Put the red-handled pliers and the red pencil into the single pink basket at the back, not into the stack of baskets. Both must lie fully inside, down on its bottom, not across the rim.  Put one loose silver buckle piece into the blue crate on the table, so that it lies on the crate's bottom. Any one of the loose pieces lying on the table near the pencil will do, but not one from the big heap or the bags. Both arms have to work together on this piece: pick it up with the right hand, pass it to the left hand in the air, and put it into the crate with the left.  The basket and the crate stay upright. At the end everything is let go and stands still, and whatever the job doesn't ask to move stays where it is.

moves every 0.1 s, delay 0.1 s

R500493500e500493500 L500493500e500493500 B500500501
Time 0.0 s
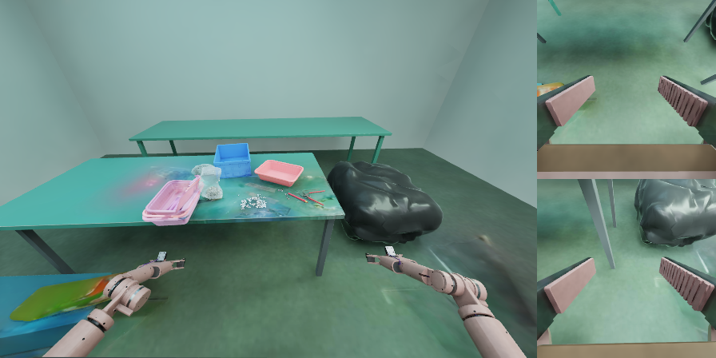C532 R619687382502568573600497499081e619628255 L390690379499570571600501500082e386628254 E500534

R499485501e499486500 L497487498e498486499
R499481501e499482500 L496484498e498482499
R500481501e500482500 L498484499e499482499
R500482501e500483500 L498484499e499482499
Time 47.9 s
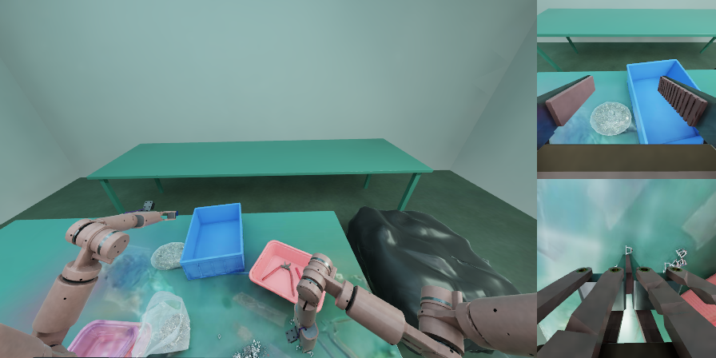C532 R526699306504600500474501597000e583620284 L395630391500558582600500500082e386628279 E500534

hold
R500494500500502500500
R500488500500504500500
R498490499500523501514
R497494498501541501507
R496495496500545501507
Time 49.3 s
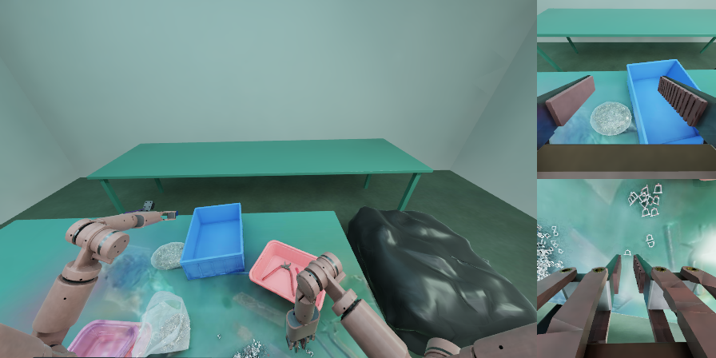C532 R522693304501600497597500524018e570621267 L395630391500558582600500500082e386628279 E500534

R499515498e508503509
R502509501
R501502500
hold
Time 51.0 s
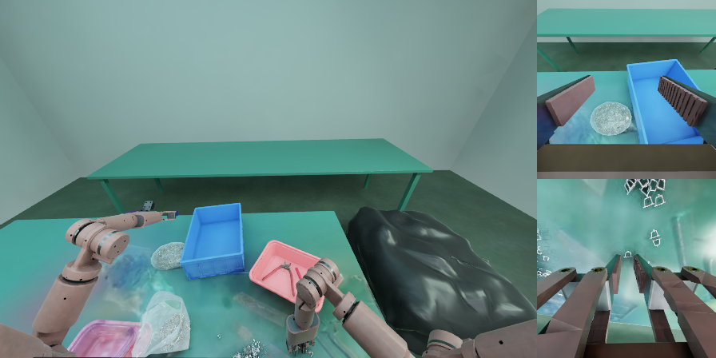C532 R522698303500600497597500524018e574622269 L395630391500558582600500500082e386628279 E500534

Re504500507
R501501501
R500501500
R500502500
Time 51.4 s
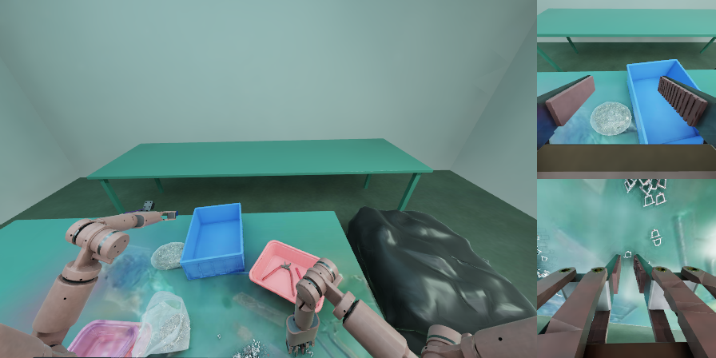C532 R522699303500600496597500523018e575622270 L395630391500558582600500500082e386628279 E500534

R500500500
R500500500
hold
R500500500
R501499500
R501498499
hold
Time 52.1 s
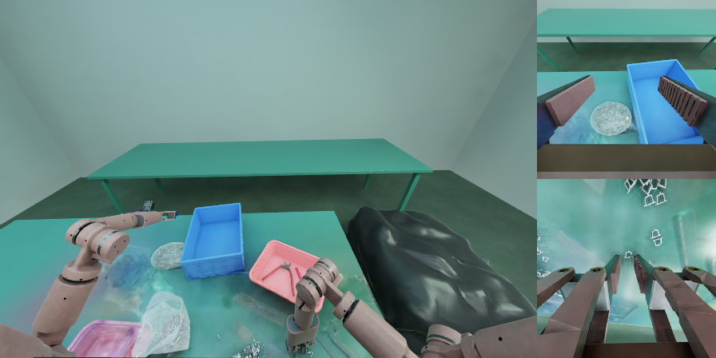C532 R522698303500600496597501523019e575622270 L395630391500558582600500500082e386628279 E500534

hold
hold
R501501501
R502502501
R501501500500500500495
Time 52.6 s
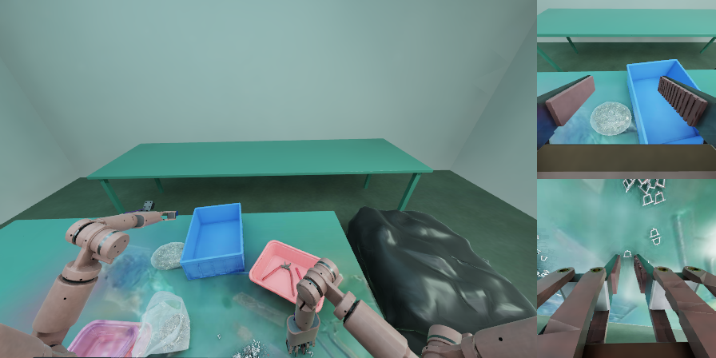C532 R523699303501600496597500523019e575622270 L395630391500558582600500500082e386628279 E500534

R500500500500500500495
R500500500500500500491
R500500500500500500492
R500500500500500500493
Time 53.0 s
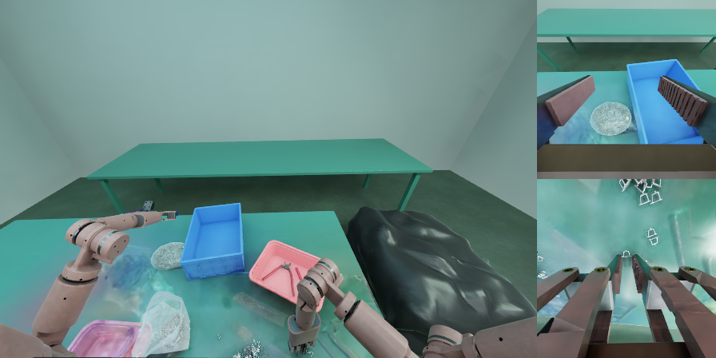C532 R524699303501600497597500522011e576623270 L395630391500558582600500500082e386628279 E500534

R500500500500500500495
R500499500500500500495
R499500501500500500495
R500500500500500500505
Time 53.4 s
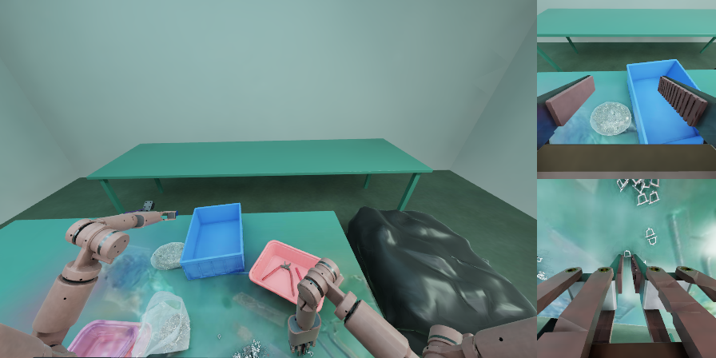C532 R523699303501600497597499522011e576623270 L395630391500558582600500500082e386628279 E500534

hold
hold
hold
R499493501 L506501496499501498500
R499485501 L512502492497503496500
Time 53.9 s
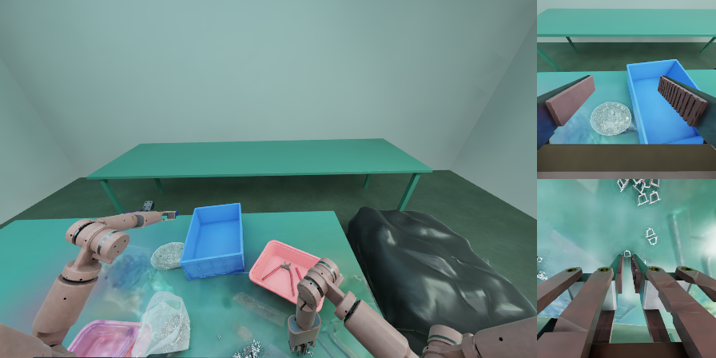C532 R524698303502600496597499522011e576622271 L396630390501558581600499500082e386627279 E500534

R494479507501494503500 L525503485494507492495
R488475513502488506500 L537504478491509488495
R487475516503485507500 L546505473489511486490
R486476518504484508500 L552506470487513484490
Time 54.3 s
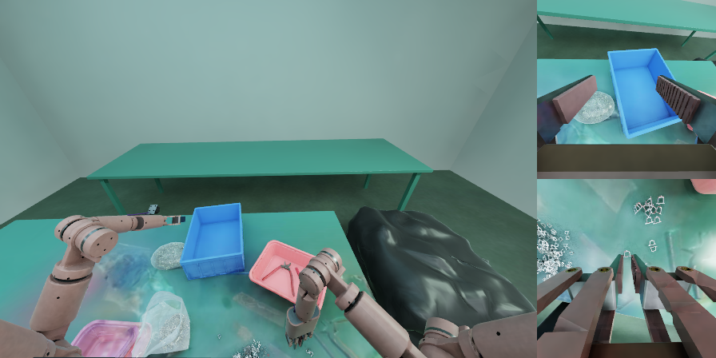C532 R519688307494600498592506538011e576621275 L412633380522567571597482487075e387627282 E500534

R486476518505485507500 L553506468486513484490
R486476518505485507500 L553505468486513485490
R485476518505484507500 L553505468485513485490
R486476518505485506500 L553506468484512485490e519497508
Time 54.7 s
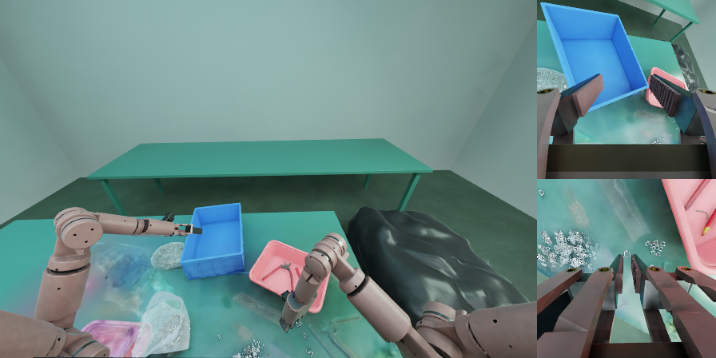C532 R512677314482598502578513561011e577620281 L436635365552572546585454475059e391625286 E500534

R486476518506485506500 L553506468484512486490e521498506
R485476518507485507500 L554505468484513485490
R486476518507485507500 L553506468483513486490
R486476518507485506500 L553506467483513487490
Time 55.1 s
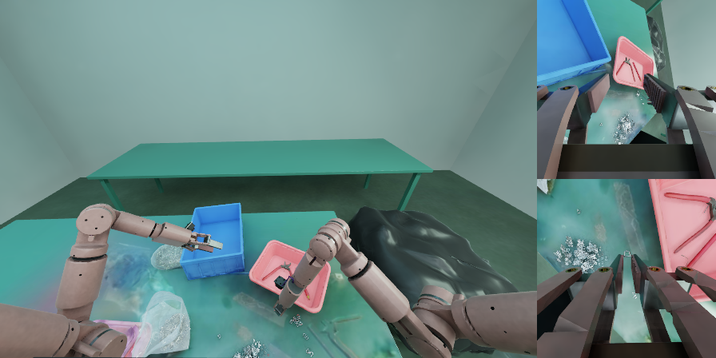C532 R505667322471596506560513579011e578617288 L460639351573566515568431475045e398624288 E500534

R486475518508486506500 L551507470484513488490
R486475517508486506500 L548509473484512489490
R486476517509486505500 L542511480486510491490
R486476518509486505500 L536513485488509493490
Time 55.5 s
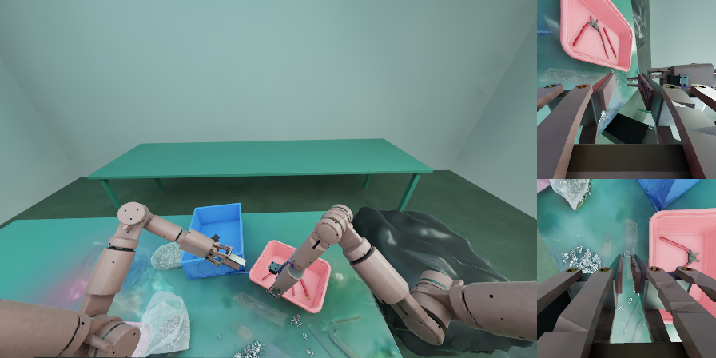C532 R499656329460591510539507592011e580614295 L481643339584553487551416483030e405622291 E500534

R489481514507489504500 L525510490492507495490
R493486510505492503500 L516506495495504497493
R496493505503496502500 L507503498498502498500
R500499502
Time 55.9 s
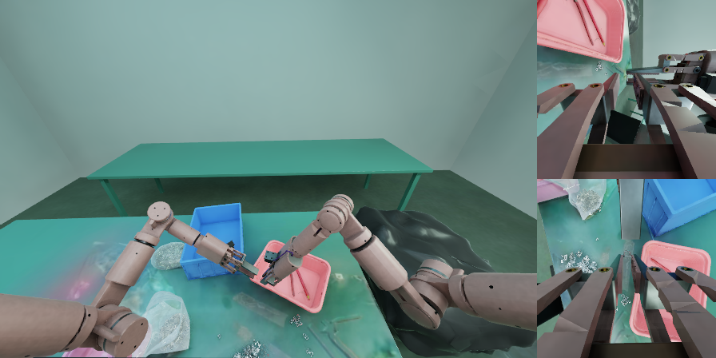C532 R495649334454588512526500597011e580611298 L488647336585547476545412487020e408620294 E500534

hold
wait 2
L504500499500500500495
L507501498500500500495
L507502498500500500495
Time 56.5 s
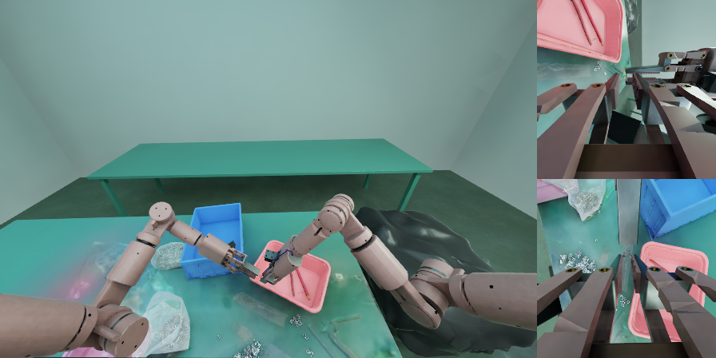C532 R495649334454588512526500596011e580611299 L490646336585547476545412486015e409620294 E500534

L505502499
L504502499
L504502499
L502501499500500500495
